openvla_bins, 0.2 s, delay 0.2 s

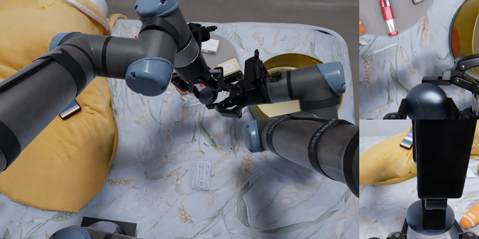R 91 -62 713, -83 10 55, 17 -89 42, 52. L 77 -75 693, 40 44 80, 90 -3 -43, 53. Camera 802, -6 -42 -90

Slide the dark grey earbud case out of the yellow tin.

129 128 127 128 128 128 36 129 128 128 128 128 128 36
